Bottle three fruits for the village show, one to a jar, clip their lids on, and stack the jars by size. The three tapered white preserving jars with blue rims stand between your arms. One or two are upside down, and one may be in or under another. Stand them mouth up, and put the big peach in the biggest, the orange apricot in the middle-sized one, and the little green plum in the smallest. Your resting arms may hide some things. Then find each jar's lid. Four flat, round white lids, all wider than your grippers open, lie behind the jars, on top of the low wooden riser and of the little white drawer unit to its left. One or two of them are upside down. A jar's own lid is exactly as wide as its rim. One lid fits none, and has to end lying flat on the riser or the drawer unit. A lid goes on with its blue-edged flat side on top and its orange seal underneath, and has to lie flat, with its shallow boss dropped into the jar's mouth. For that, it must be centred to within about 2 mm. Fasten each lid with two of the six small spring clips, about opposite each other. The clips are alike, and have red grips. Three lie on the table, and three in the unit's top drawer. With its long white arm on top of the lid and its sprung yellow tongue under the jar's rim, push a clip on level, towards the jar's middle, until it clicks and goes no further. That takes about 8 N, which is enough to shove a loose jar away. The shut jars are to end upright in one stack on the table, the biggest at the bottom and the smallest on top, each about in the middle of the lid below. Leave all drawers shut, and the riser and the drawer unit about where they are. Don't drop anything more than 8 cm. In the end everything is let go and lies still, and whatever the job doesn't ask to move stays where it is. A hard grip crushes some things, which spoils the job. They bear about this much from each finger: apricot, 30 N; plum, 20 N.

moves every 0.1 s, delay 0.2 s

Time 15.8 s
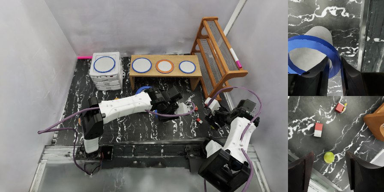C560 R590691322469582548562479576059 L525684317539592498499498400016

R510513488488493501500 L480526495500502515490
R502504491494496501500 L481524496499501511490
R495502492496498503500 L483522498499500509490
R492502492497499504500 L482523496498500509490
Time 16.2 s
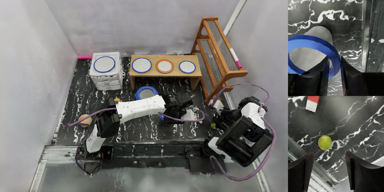C560 R600699319468591526555495584059 L529690316528596499491501400016

R491501493497500505500 L482521496498500509490
R491501493497501505500 L484519496498499509490
R491501493497501505500 L485517496498499508490
R491501494497501505500 L485516496498499508490
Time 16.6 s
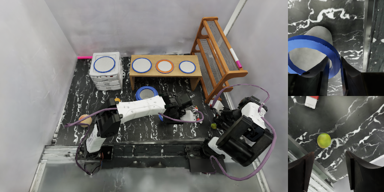C560 R601699319469592525553495585059 L528691316527596499491502400016

R493501495498501505500 L485516496498499508490
R495501497499501504500 L485516496497499508490
R496501499 L486515496498499507490
R497500501 L488510496498499506490
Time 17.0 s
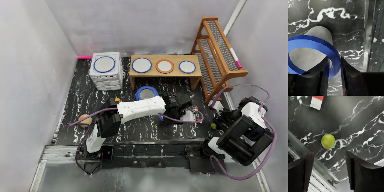C560 R600700317466591523553499584059 L528692316526597499491502400016

R498499502 L491504497499499504490
R498500501 L493502498499499503490
L493502498499500503490
L494502498
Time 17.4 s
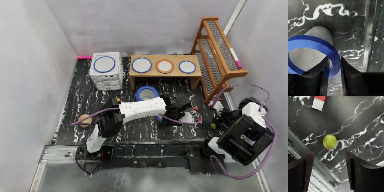C560 R599700317465591523554500584059 L526695316523597498491500400016

L495502498
L495501499
L495501499
L495501499
L496501498
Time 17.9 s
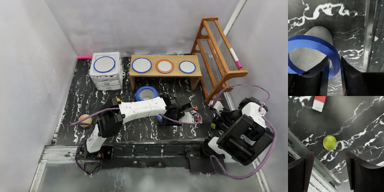C560 R599700317464590523554499584059 L526695316522597499491501400016

L498501498
L498501498
L498501499
L498501498
L498501498
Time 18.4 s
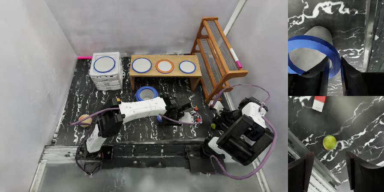C560 R599700317465591524554499584059 L525695316522598499491501400016

L498501498
L498501499
L498501499
L499500499499500500521
L500500500500500500521
L500500500500500500520
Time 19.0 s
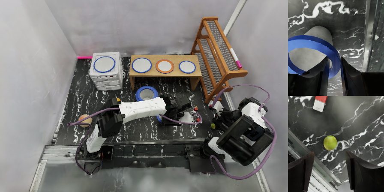C560 R598700317464590523554499584059 L525695316521598499491501400016

L510495504502500496500
L514492505502500494500
L515490506502500494500
L510479504502500495500
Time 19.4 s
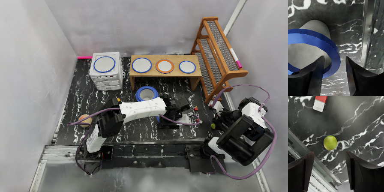C560 R598700317464590523554500584059 L521697314515599496491498400036

L506468503501500497500
L509456509502500494500
L512449515503500490500
L502456531503499487494
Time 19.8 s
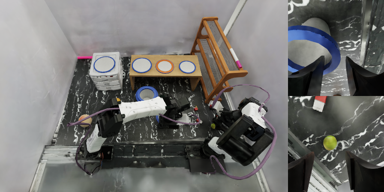C560 R599700317465590523554499584059 L520694314513599496491497400036

L490463543503500485494
L477467554503499484495
L470467558504499483500
L471468558505498483500
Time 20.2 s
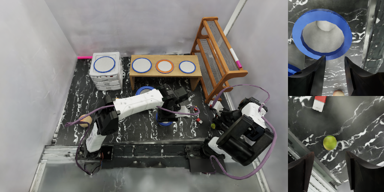C560 R599700317465591524554499584059 L517686321516599495495496400031

L474471558506498483500
L484476549507498485500
L491479540507499486500
L504481525507502488500
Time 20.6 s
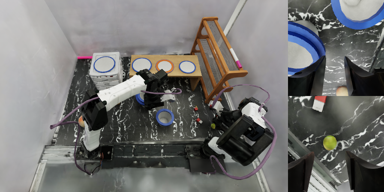C560 R599700317465591524554499584059 L501682338522597496504495400031

L512481515508504488500
L516480510508504489500
L516481510508503489500
L516480510508503489500
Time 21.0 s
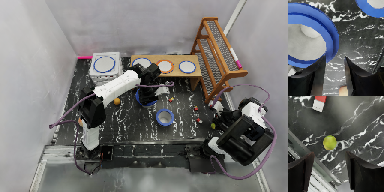C560 R599700317465591524554499584059 L497682344524597496506494400031

L516480510508503489500
L515482510508502490500
L512486508506502493500
L509494506504501496500
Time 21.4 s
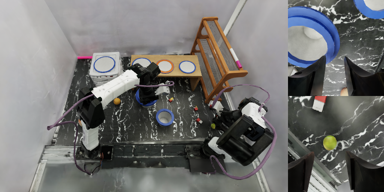C560 R599700317465591524554499584059 L498679344528596498504497400031

L505499504
L504500503
L502501502
hold
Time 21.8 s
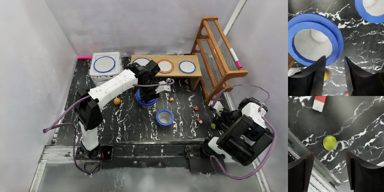C560 R599700317465591524554499584059 L500677346533594502503501400031

L500502501
L500503500
L499503500
L499504500
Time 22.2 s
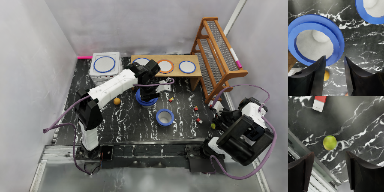C560 R599700317465591524554499584059 L501676346534594502503502400031

L499504500
L499504499
L499503499
L498502499
L498501499
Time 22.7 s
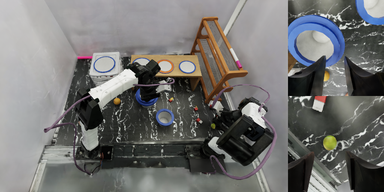C560 R599700317465591524554499584059 L501677347534594502503501400031

L498501499
hold
L498501499
L500503500
L501506501501499499500
L502513501
L502520501
L501521501
L502519501
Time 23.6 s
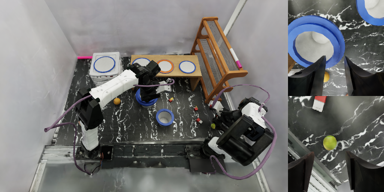C560 R599700317465591524554499584059 L501679346533594502503501400031

L502516501501499499500
L501513500
L501508500
L501506500
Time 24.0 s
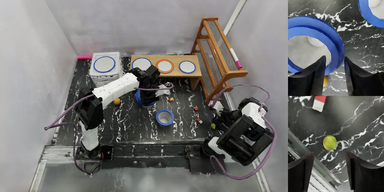C560 R599700317465591524554499584059 L500685346532595501503500400031

L501502500
hold
hold
hold
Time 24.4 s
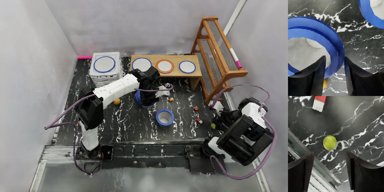C560 R599700317465591524554499584059 L500687346532595500503500400031

L501500501501500499470
L501500501501500499470
L501501502501500500480
L500501501501500500487
L499501501500500501487
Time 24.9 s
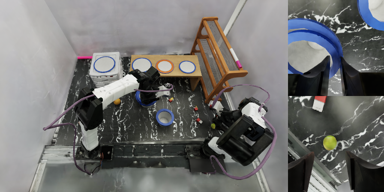C560 R599700317465591524554499584059 L501687345533594501504500400014

L499501502500500501487
L499501502
hold
hold
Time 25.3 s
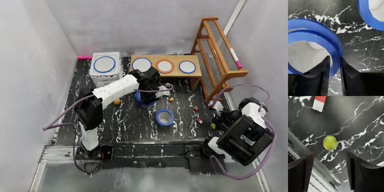C560 R599700317465591524554499584059 L501687345534594501504500400014

hold
L499497499
L498493498499500501490
L496484496498500502490
L494475495497500503490
L493460493496500504490
L491451491496500504490
L492445491496500503490
L491444491497500503490
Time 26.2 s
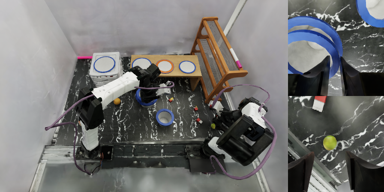C560 R599700317465591524554499584059 L501680346532595501504499400014

L493447491498496501490
L496450491499492500490
L491464480499478499490
L488474471498465498490
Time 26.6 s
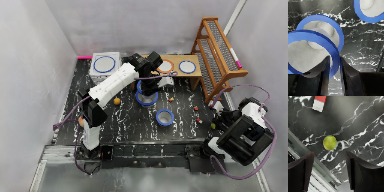C560 R599700317465591524554499584059 L502664347534594503505502400014

L481488456497457498490
L479486451499453496490
L481485454503455493490
L485488459505457492490
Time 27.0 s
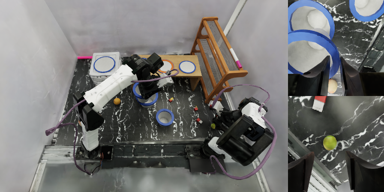C560 R599700317465591524554499584059 L499661338528596508530499405014

L491504467505461491490
L495518472504464491490
L496531477503468491490
L498537479503471491490
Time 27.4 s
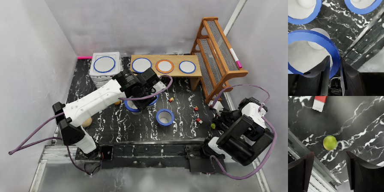C560 R599700317465591524554499584059 L493662323525595519561500420014

L499537482504478492490
L500537484504483493490
L501531492504488494490
L501527498504491495490
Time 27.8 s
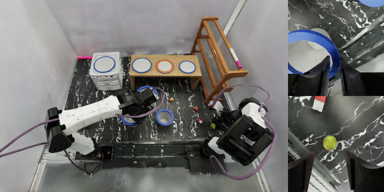C560 R599700317465591524554499584059 L489677313520595523576499435014

L502519503504493495490
L502514504504495496490
L501508504503496497490
L500505503503497497490
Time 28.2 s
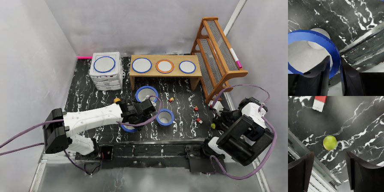C560 R599700317465591524554499584059 L488689311518595524580500440014

L499501503502498498490
L499500502502498498490
L499497502502498499490
L499497502502498499490
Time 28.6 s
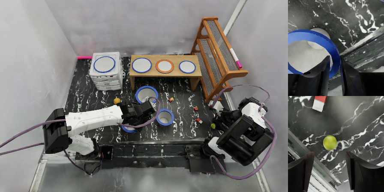C560 R599700317465591524554499584059 L488691311519595525581499441014

L499497502502498499490
L498497502502498499490
L498497502
L498497501
L499497501
L500498501
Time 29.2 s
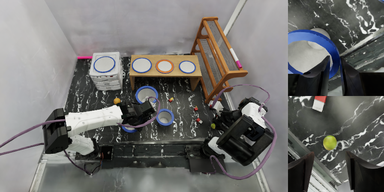C560 R599700317465591524554499584059 L488691311519595526582499442014

L500499500
hold
hold
R501504503501500499500 L500500500500500500507
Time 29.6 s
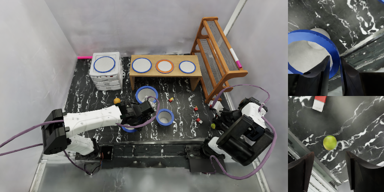C560 R599700317465591524554499584059 L488691311520594527582499443014

R502509505501501498500 L500501500
R502519507502501497500 L500502500
R502526508502500497500 L500503500
R499528505501500499500 L500503500500500500522
R496527504499499500500 L500503500500500500522
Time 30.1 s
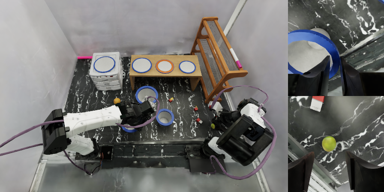C560 R599703317466591525555498584059 L488691311520594527582499443015

R497518503 L500502500500500500518
R498511504 L500501499
R500505504 L495493497498500502500
R500503504 L491485495497500504500
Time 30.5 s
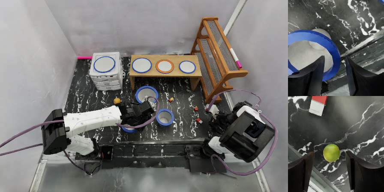C560 R597710317465591523554500584059 L488691312520594528582500443036

R499503502500500501495 L493471499498502502500
R498503502500500501495 L498458504499505498500
R498503501499499501494 L491463518499515494534
R498502502500499501494 L480475530497525493534
